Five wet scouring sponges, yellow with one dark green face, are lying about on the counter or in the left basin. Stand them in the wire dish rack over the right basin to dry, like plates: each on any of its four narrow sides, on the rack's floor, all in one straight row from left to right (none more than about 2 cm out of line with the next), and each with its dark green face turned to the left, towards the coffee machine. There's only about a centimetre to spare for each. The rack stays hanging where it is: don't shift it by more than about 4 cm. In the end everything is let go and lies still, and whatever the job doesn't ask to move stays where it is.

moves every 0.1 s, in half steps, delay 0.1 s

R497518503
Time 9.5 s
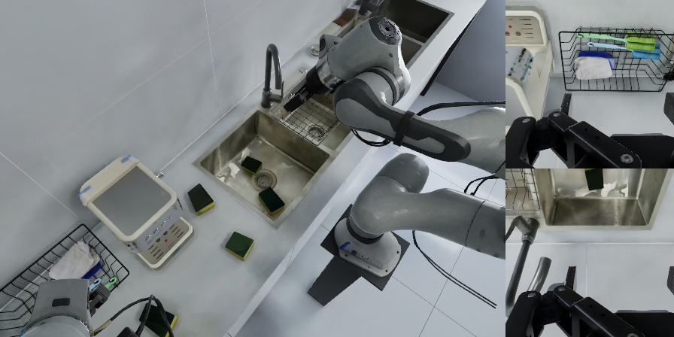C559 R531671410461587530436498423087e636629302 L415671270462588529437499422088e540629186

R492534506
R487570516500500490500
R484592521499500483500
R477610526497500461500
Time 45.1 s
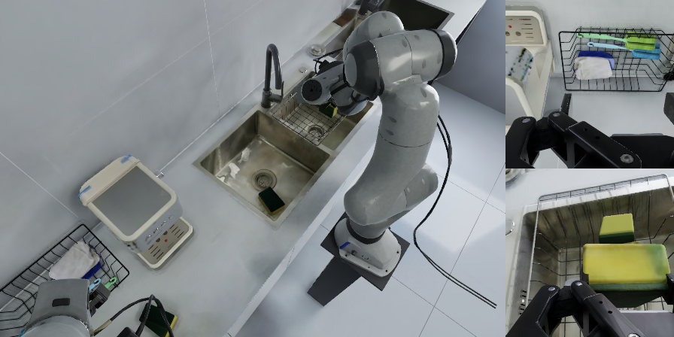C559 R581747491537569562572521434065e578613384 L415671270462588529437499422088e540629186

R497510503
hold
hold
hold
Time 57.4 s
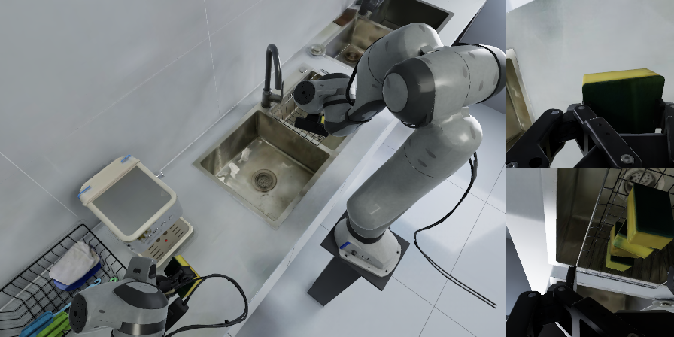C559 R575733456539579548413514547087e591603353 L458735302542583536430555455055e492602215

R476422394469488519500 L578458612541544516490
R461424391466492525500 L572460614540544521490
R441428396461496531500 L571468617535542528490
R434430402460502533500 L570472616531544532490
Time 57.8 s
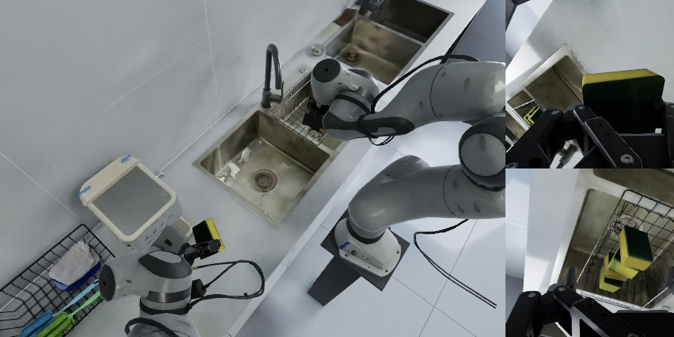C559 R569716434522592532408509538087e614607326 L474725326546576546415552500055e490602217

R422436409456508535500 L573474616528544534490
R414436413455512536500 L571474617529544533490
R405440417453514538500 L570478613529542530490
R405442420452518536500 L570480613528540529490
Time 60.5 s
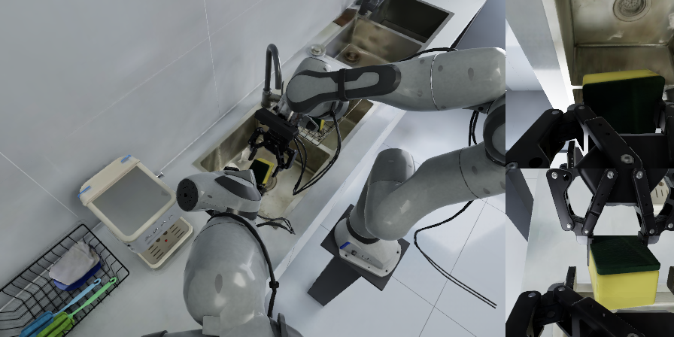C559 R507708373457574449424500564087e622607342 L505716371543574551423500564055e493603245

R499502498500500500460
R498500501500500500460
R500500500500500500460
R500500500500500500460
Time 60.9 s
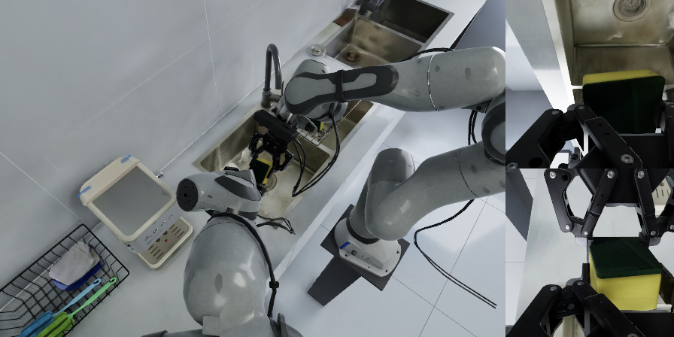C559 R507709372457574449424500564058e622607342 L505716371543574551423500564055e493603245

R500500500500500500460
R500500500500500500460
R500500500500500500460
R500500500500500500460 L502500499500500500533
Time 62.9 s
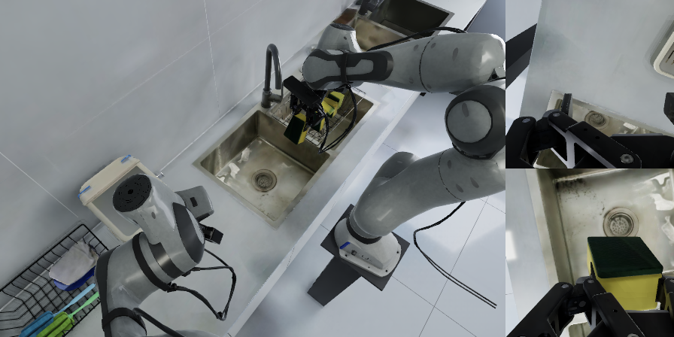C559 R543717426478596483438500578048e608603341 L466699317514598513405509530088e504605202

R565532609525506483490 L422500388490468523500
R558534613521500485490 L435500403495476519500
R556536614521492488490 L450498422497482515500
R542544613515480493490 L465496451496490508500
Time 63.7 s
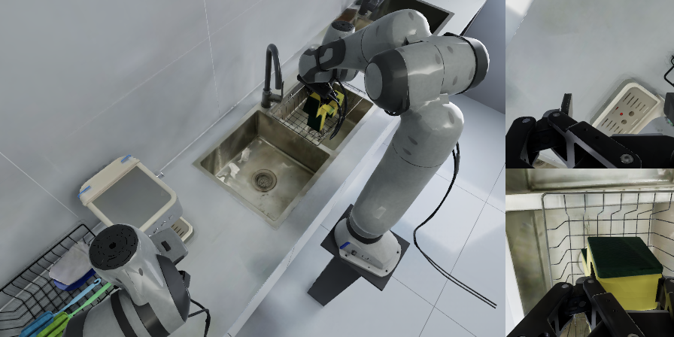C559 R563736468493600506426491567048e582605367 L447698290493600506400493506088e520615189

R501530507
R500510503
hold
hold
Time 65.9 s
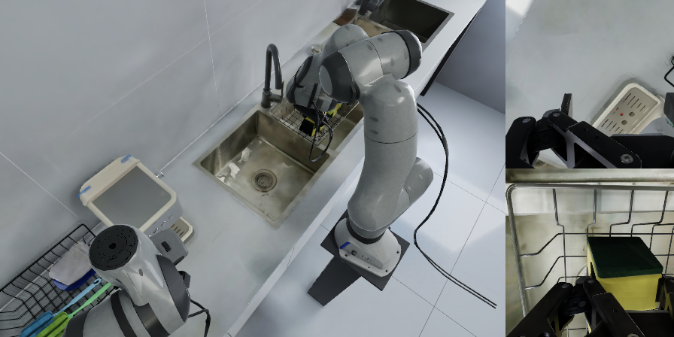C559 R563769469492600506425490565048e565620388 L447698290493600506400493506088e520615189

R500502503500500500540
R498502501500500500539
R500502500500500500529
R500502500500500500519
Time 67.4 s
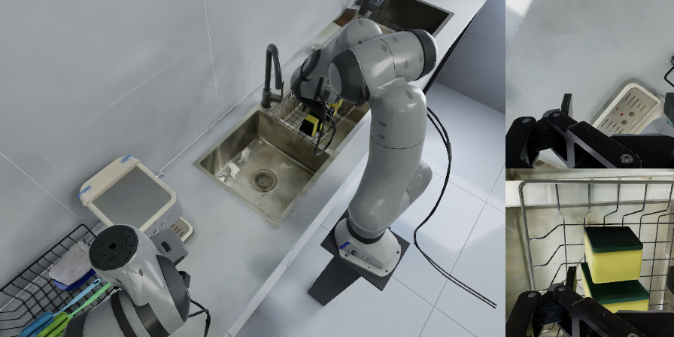C559 R565757470490599505427489568087e570614382 L447698290493600506400493506088e520615189

R559406535489504496500
R556416534496490483500
R539436523499490480500
R535446518500492487500
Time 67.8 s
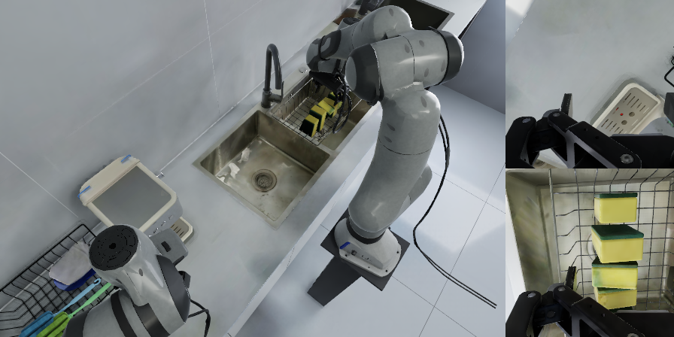C559 R576738477495600500427496568087e577610377 L447698290493600506400493506088e520615189

R529462510499496493500
R515474503
R504490499
R503496497
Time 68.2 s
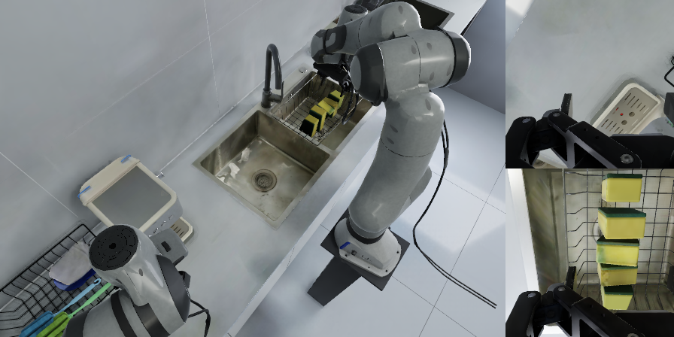C559 R580731480499600500425499566087e579609375 L447698290493600506400493506088e520615189

R502498496
R502498496
R502498496
R502498496
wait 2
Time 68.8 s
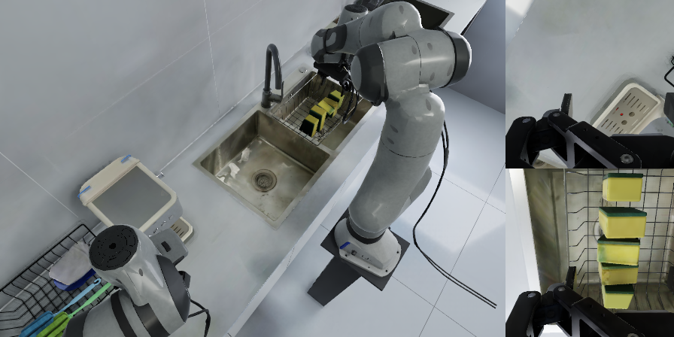C559 R580731480500600500425500566087e579608375 L447698290493600506400493506088e520615189

hold
hold
hold
hold
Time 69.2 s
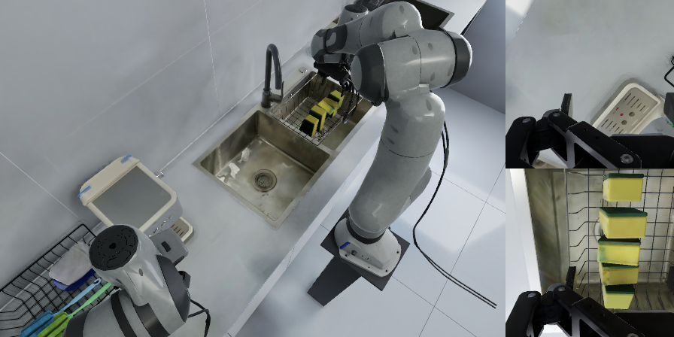C559 R581731480500600500425500566087e579608375 L447698290493600506400493506088e520615189

hold
hold
hold
hold
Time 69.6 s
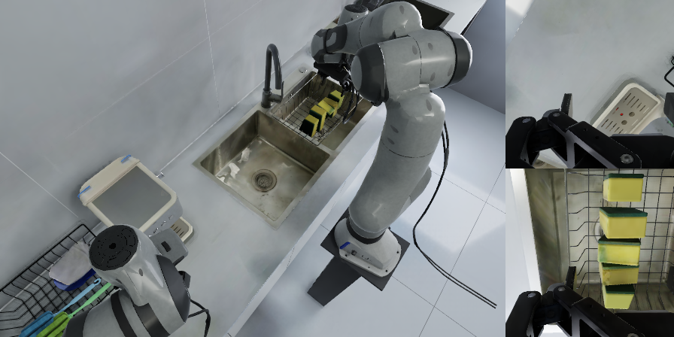C559 R581731480500600500425500566087e579608375 L447698290493600506400493506088e520615189

hold
hold
hold
hold
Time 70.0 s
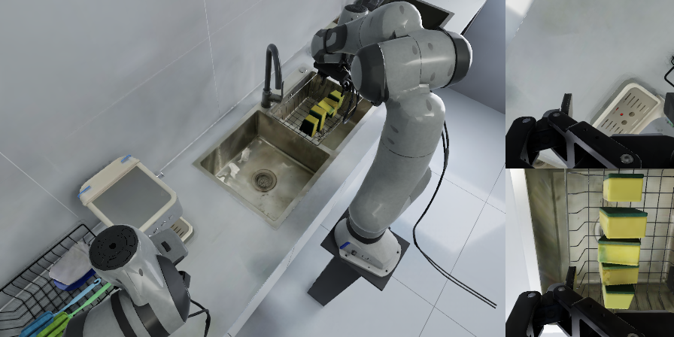C559 R581731480500600500425500566087e579608375 L447698290493600506400493506088e520615189

done
